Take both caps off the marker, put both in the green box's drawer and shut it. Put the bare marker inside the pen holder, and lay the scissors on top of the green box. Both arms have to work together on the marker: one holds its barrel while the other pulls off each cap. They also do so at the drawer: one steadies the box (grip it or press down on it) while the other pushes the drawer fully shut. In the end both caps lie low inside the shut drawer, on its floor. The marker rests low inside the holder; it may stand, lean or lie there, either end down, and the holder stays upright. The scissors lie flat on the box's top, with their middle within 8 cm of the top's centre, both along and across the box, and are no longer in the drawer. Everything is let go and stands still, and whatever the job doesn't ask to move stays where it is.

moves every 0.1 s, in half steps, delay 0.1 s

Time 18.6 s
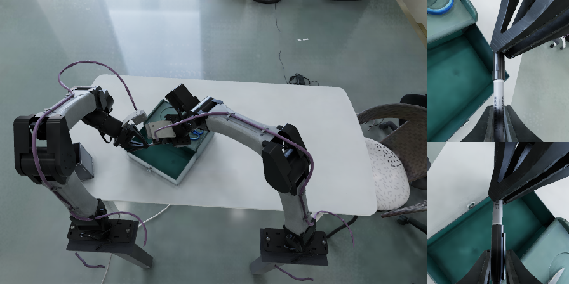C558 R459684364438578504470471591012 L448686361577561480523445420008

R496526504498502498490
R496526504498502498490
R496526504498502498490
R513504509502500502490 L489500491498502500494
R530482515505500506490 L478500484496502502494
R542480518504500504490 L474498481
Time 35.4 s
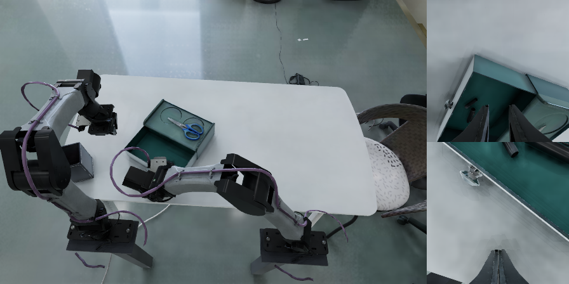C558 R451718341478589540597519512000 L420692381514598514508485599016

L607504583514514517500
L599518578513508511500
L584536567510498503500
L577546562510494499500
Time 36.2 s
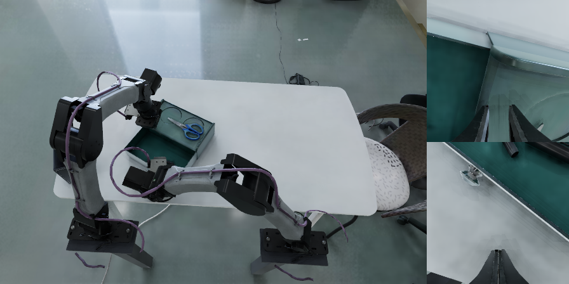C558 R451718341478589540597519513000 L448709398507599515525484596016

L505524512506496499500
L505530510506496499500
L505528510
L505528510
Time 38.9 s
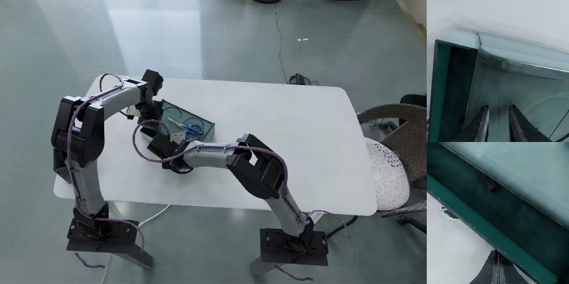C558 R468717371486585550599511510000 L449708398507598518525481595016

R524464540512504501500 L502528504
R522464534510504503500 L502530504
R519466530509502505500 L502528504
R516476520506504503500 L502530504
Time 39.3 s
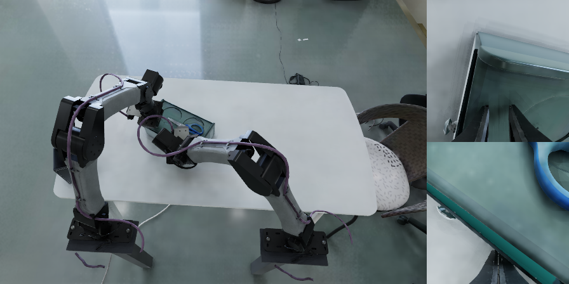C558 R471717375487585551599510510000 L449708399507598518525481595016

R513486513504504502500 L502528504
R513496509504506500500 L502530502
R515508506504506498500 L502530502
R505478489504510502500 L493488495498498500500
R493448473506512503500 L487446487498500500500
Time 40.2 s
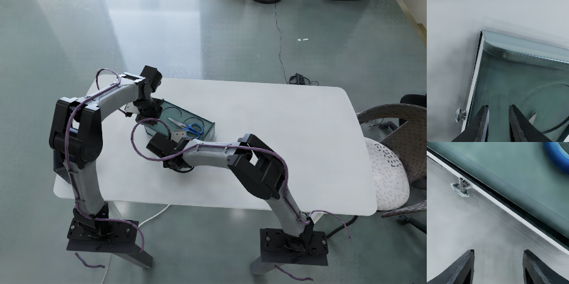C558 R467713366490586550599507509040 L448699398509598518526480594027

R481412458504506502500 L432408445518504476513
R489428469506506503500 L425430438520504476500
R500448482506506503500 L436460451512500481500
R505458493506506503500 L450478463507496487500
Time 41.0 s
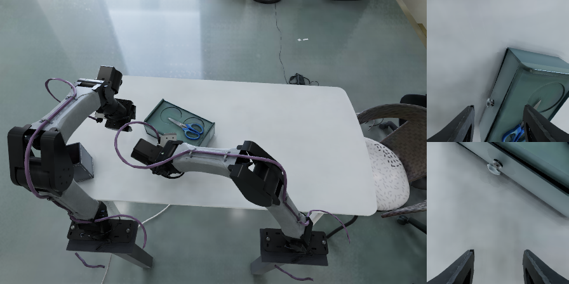C558 R463706359491586550600506508040 L431690386518596523521473594040

R500460502507504507500 L500474502510500495500
R500472500505502506500 L500476502508500495500
R502492498 L500478500508500495500
R502506498 L500488500
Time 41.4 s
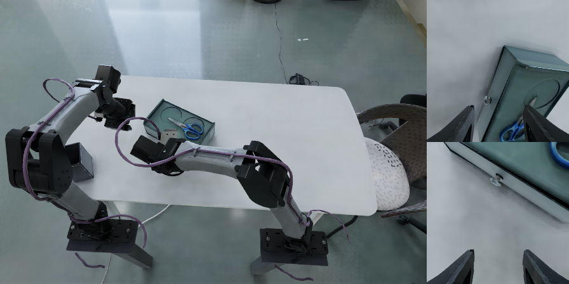C558 R462700360488584553599510507040 L431688386519595526520470593040

R502510498 L500494500
R502510498
R502510500
R502510498
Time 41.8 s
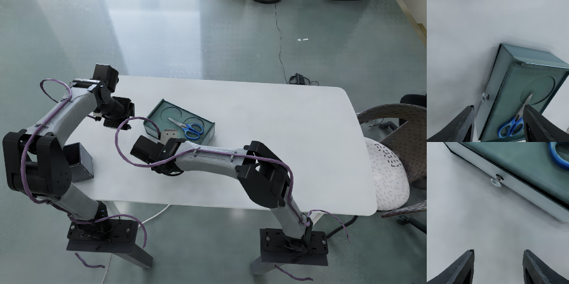C558 R463700360488584553599509507040 L431687386521594527520469593040

R502510498
R502510500
R502508500
R500506500
R500506500
R498504500
R498504500
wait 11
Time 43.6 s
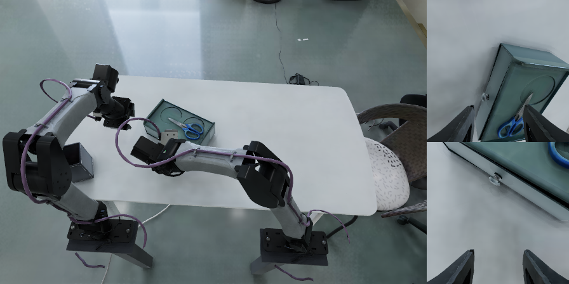C558 R463700360489584553599509507040 L431687386520594527520469593040

hold
hold
hold
hold
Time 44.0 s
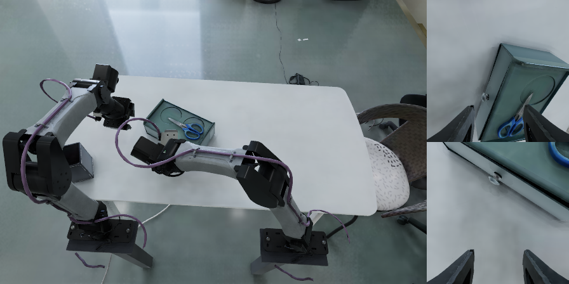C558 R463701360489584553599509507040 L431687386520594527520469593040

hold
hold
hold
hold
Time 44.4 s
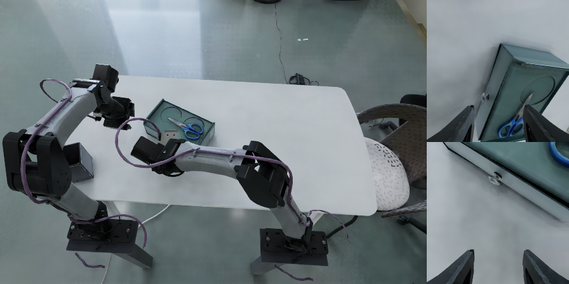C558 R463701360489584553599509507040 L431687386520594527520469593040

done
